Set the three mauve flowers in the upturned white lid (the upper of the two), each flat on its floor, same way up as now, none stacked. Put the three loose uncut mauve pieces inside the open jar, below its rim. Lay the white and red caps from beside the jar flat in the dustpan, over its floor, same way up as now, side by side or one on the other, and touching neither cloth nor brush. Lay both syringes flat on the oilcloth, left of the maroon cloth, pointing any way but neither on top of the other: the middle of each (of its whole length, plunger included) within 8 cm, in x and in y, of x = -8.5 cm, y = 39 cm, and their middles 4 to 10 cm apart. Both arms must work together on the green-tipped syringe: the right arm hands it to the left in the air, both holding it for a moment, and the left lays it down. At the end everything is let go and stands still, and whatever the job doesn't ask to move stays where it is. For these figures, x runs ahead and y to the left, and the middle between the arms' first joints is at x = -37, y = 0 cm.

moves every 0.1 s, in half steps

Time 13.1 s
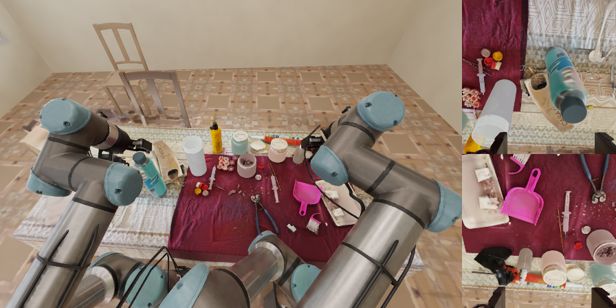C550 R571630366502587549400502501088 L413631368497588547400498499088

L512514504500500500460
L521528509500500500460
L546558519500502500460
L566582528
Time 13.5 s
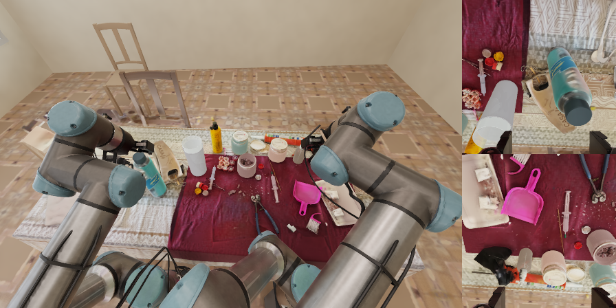C550 R571630366502587549400502501088 L415635369497588547400498499071

L593614543498504500460
L611636552496504499473
L626654562494504499488
L635662567494506499488
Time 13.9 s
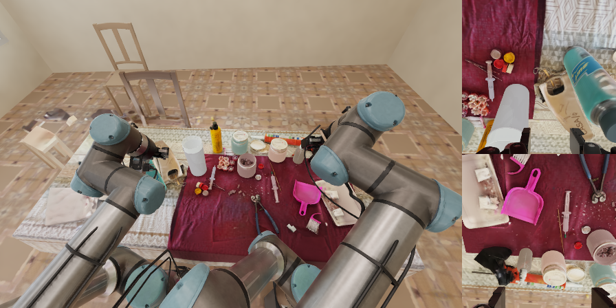C550 R571630366502587549400502501088 L428650375498589546400498500041

L639666572494506497493
L640668574494506497500
L640668578494506497500
L637666582494506499500
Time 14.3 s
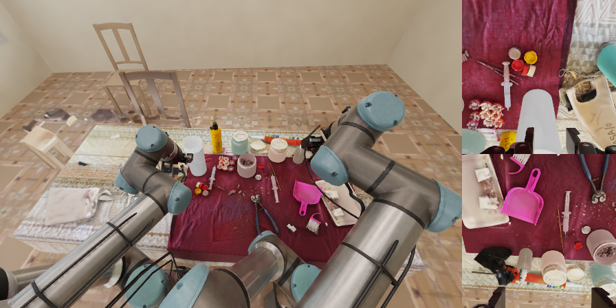C550 R571630366502587549400502501088 L444670384500590543400499503036

L632666587494506499500
L630668591496506499500
L612658588496506499500
L596650584496506499500
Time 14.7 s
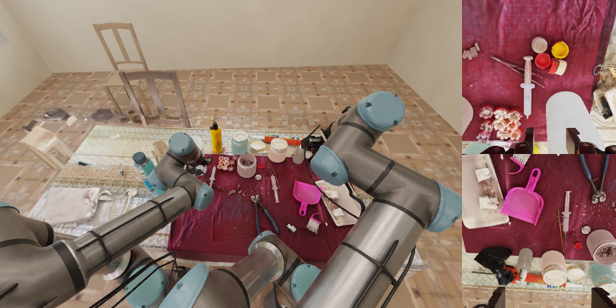C550 R571630366502587549400502501088 L460689395502591541400499506036

L569626567
L546602554
L529568537
L515542523
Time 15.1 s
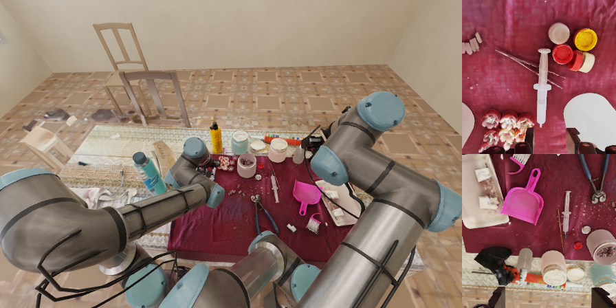C550 R571630366502587549400502501088 L466702402502591540400499507036

L508522513
L503510507
L501504504
hold
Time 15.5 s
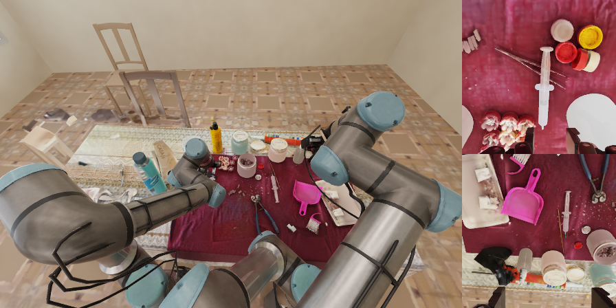C550 R571630366502587549400502501088 L467705403502592540400499507036

hold
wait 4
L500514500
L500530502
L501562504500502500500
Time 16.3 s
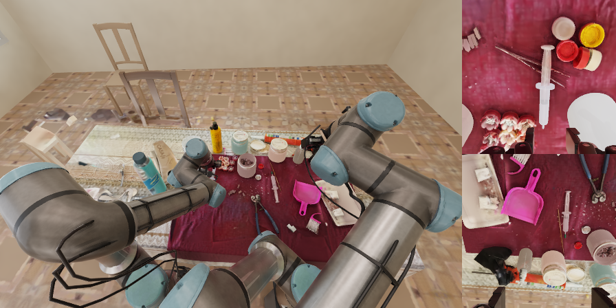C550 R571630366502587549400502501088 L467705403503591541400500507036

L499592506500504500500
L499610508
L498618510500506500500
L498606512
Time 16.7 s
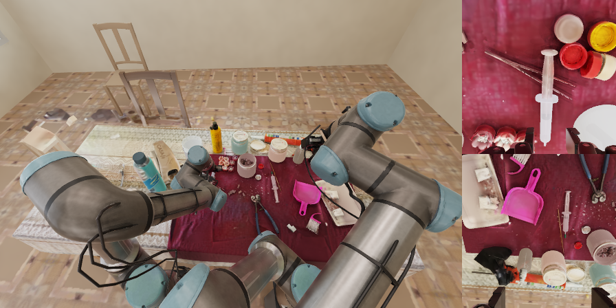C550 R571630366502587549400502501088 L467716405503591541400500509036

L500592516
L500572516
L500556514
L500542512
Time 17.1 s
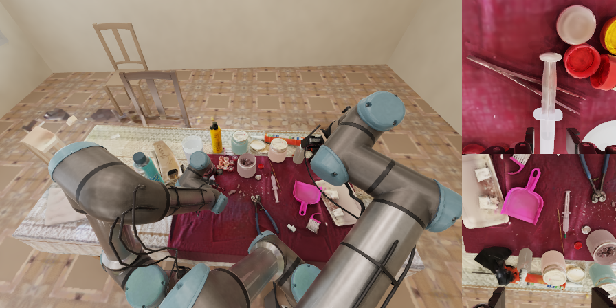C550 R571630366502587549400502501088 L467727407504591541401500510036

L500532510
L501520508
L501512504
L500506502
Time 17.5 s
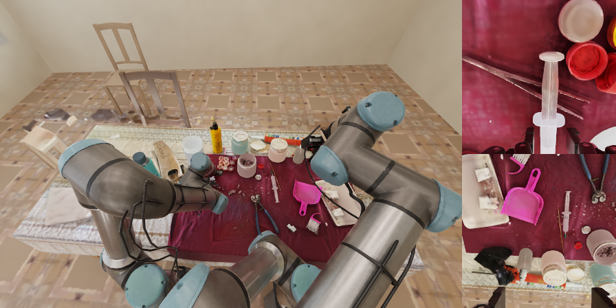C550 R571630366502587549400502501088 L467730408504591541401500510036

hold
L500502500500500500464
L500502500500500500464
L500502500500500500464
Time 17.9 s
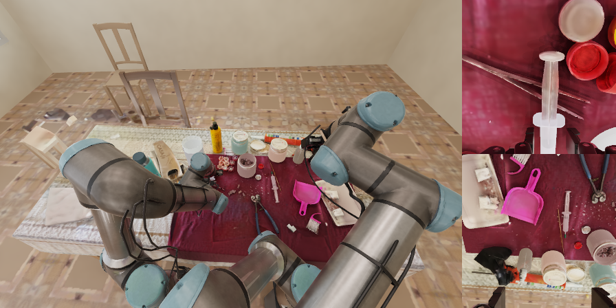C550 R571630366502587549400502501088 L467730408504591541401500510032

hold
L500500500500500500473
L500500500500500500485
L500500498500500500485
